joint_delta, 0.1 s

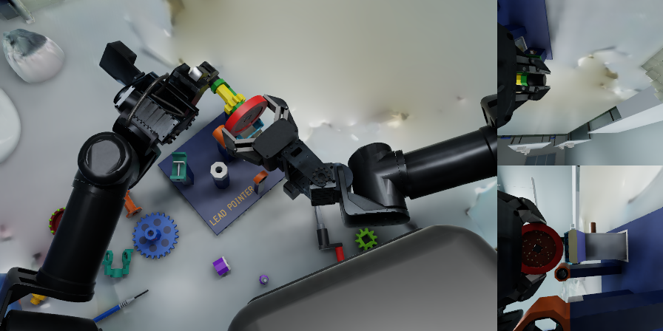R joints -41 -44 99 -105 128 20 52, 438 -51 183, 91 34 -24, -34 94 3, 96. L joints -30 22 -42 -87 116 23 46, 528 -13 191, 48 -55 -69, 25 -67 70, 25. Camera 164 42 907, 23 -9 -97, -36 -93 0

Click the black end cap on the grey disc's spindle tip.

R502502500504501501499510 L500499500499500499502514
